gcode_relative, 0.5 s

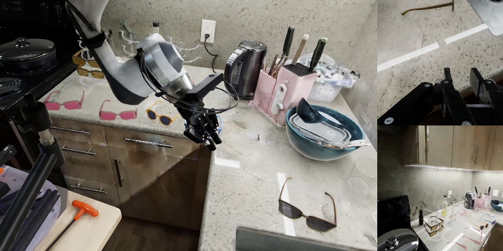R 364 -534 130, -17 -67 -72, -96 27 -3, 30. Camera -165 -603 613, 75 22 -63, 32 -95 5

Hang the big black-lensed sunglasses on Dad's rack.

G91 G1 X-19.6 Y-54.9 Z-2.2 A0.0 B1.4 C-0.9 S29.9
